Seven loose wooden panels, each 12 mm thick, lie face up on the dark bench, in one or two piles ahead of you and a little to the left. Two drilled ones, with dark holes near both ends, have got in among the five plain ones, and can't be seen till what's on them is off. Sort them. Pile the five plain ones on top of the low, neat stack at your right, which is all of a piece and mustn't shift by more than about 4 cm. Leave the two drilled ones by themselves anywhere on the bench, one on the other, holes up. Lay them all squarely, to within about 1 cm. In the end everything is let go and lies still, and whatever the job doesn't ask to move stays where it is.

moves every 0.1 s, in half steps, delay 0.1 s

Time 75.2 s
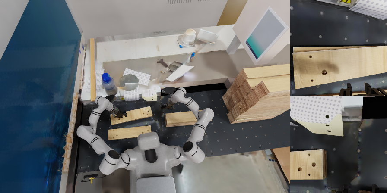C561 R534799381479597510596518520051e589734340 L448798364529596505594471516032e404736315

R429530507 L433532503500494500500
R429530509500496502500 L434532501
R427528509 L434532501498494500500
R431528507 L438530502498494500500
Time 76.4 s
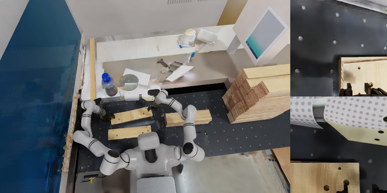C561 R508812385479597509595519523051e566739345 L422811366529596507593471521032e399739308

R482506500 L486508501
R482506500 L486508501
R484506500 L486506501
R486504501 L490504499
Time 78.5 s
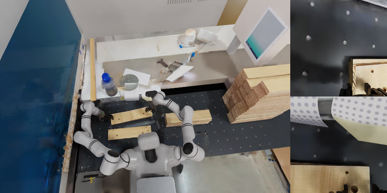C561 R502818385478597509595520525051e562741345 L419818366528596507593471522032e400741308

R477496494500500504500 L527498507500500496500
R484490496 L520490504
R486484497 L520484504
R486470497 L517470506
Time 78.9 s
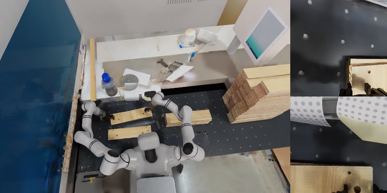C561 R501818385478597509595519524051e560741345 L420818366528596506593471523032e400741308

R484460496 L515458508502502496500
R484470498 L515468510504502496500
R484486496 L517482510504502496500
R484492494 L517492506503502494500
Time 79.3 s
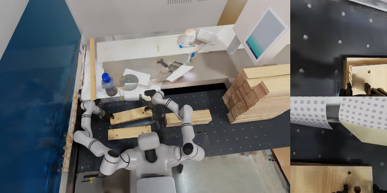C561 R501813385479597509595519524051e560739345 L420813366528596506593472523032e399739308

R484492496 L516492506503502494500
R484492496 L517492506
R484492496 L517492508
R486494497 L516494506
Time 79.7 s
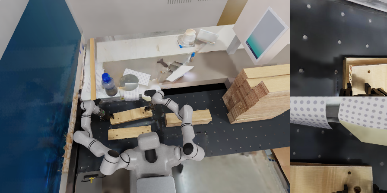C561 R501813385479597509595519524052e561739345 L420813366528596506593471522033e399739308

R484494496 L516494506
R484494496 L516494506
R484494496 L516494506
R484494496 L516494506
R484494494 L516494506
R484494494 L516494506
R484494496 L516494506
R486494497 L516494506
R486494497 L516494506
R486494484 L514494497
R485496472 L513494487500504496500
R484498460500502504500 L512496477500506496500
R487498452 L515496471503506494500
R486498442500502504500 L514496463503506494500
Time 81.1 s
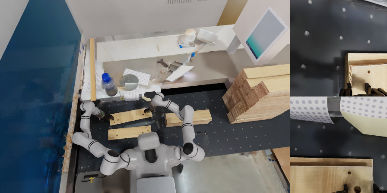C561 R501813379479597509596519522052e563741345 L420813362528596506594472521033e397740305

R485500434500504504500 L512496457502506496500
R483500432500504504500 L513496453500508496500
R483500430 L511498453501508494500
R483500430499502506500 L511498453503508494500
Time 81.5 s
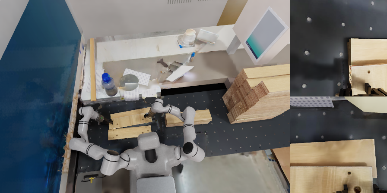C561 R501813367480597510597518518052e566744343 L419814353528596505594472517033e394742297

R483500430499504506500 L511498453502508496500
R481502432 L511498453500508496500
R481502434500502504500 L511500453501506494500
R482502440 L512500457501506494500
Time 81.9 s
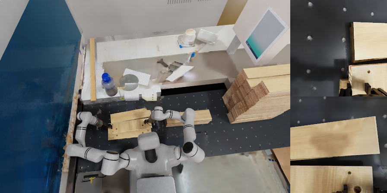C561 R500814354480597511597518514052e567748342 L418814343528596504595472513033e391743288

R481502446499502506500e487528487 L512502461500506496500
R483506454499502506500e487530487 L513506469500506496500
R482508458499502506500 L513510473500506496500
R483514474 L514514485503504494500
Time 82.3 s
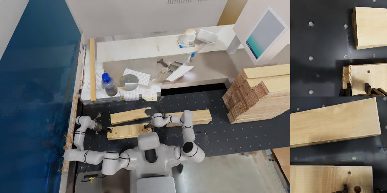C561 R500816344480597511598518512052e565752340 L417816335528596502595472511033e389744282

R483518486 L515518493503502494500
R483516494 L514518497
R482512496 L516514500
R488506499500500504500 L508506501500502498500
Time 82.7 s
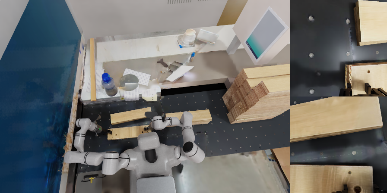C561 R500820341481597511598518512052e565755338 L417819334529596503595471510033e390745279

R494500499 L504502500
R500498500502500502500 L498500500500502500500
hold
R504496504 L496496502
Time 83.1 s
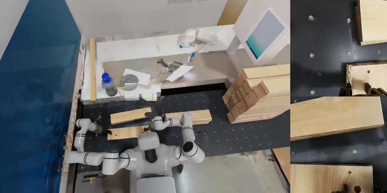C561 R500820341480597511597519512052e565756338 L417820333529596503595471509033e390746279

R510496505 L492494501
R512494505 L490494501
R512498505 L490498499
R509500507 L492500499
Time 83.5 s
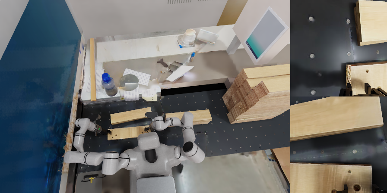C561 R500819341479597511597520513052e566755338 L416819334530595503595470509032e389745279

R508502505 L494500499
R506502505 L494500499
R506502505 L494500499
R506502505 L494500499
R506502505
R504502502
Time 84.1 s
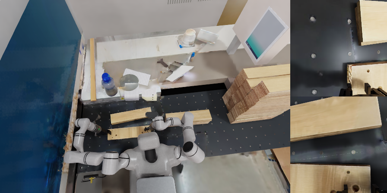C561 R501819341479597511597520512052e567755338 L416819333530595503595470509032e389745279

hold
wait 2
R500488500 L500488500
R500476500 L500476500
R499470514 L501472510
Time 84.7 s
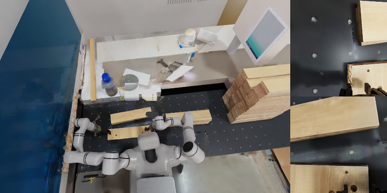C561 R502818341480597511598519511052e567755338 L415818333529596503595470509032e389744280

R499474526 L502474520
R501484548500498500500 L504484539500496500500
R502494561500496500500 L503494549
R503498569 L507500553500496500500
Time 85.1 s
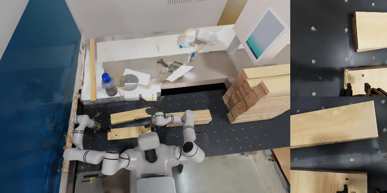C561 R502814348480597511597519514052e567751340 L415813339529596503595471510032e389742284

R503498567500498500500 L508500555
R501496566500496500500 L508500557500496498500
R501496566 L506500557
R499496566502498502500 L506502555500496500500
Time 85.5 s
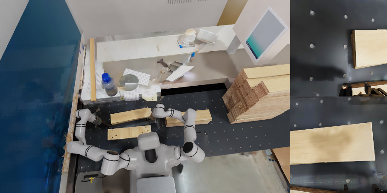C561 R503814361480597510597518516052e569748342 L416813349529596504595471513032e392741294

R499498568 L508500555
R500498562500498502500 L509500551502496500500
R499498552 L507502545
R498496536500498500500 L507504529
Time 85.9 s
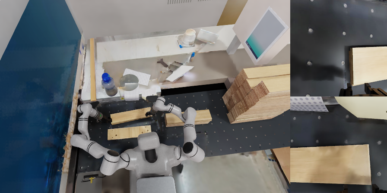C561 R504815374479597510596519518052e567745343 L416813360528596505595471515032e396740303

R497498528 L506504523
R495500526 L504506521498498498500
R496502524 L504506521
R492502515 L504506517
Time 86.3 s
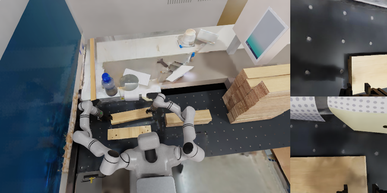C561 R505815380480597510597518519052e565743344 L417814365529596505594471516032e399739308

R493502511500498502500 L505506513
R493502509 L503508508
R493502511 L503508508500498500500
R493502511 L503508508
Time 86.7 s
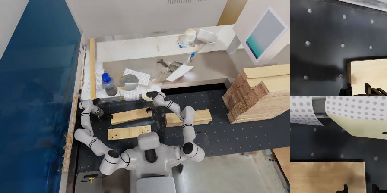C561 R505816383480597510596518519051e564742344 L417815367529595505594470517032e401738311

R493504509 L503508510
R491502505 L503506506
R492498501 L504504502
R492498499
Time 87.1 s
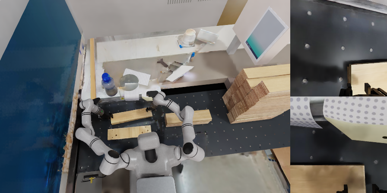C561 R505817385479597510596518519051e563742344 L417816369529595505594470518032e402738312

R494498497
R494498499
R494498499
R496498500
R496498500
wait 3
